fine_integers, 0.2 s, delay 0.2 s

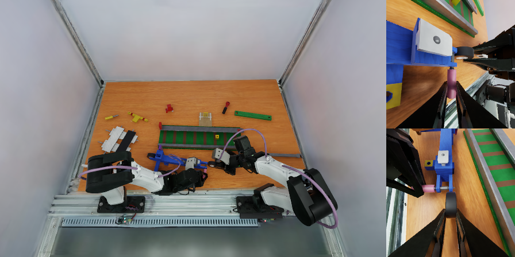R 175 -124 41, 14 67 -72, 98 -19 2, 16. L 121 -60 37, 41 -67 -62, -15 -72 68, 13. Camera -173 -9 944, 52 0 -85, 0 -100 0
17451,-12418,4072,-19623,-16373,-8026,1564,12109,-6023,3684,23052,261,5673,1328

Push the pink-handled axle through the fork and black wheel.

17212,-11940,4358,-19295,-16169,-7921,0,11976,-6034,3660,23054,228,5679,333
